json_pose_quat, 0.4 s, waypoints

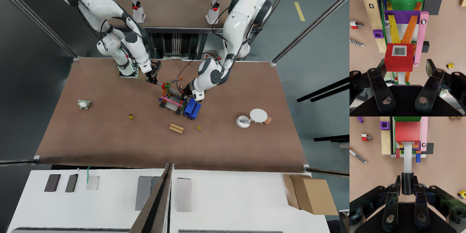R 326 -148 286, 8 20 -98, 91 -41 -1, 24. L 441 71 285, -19 -43 -88, 92 -40 -1, 66. Camera 877 25 1053, -31 0 -95, -2 100 0
{"right": {"position": [0.326, -0.148, 0.286], "rotation": [0.062, -0.834, -0.540, -0.089], "gripper": 0.024}, "left": {"position": [0.441, 0.071, 0.285], "rotation": [0.131, 0.811, 0.532, -0.205], "gripper": 0.066}}

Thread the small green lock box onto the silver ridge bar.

{"right": {"gripper": 0.000}, "left": {"position": [0.438, 0.094, 0.290], "rotation": [0.140, 0.813, 0.523, -0.214]}}
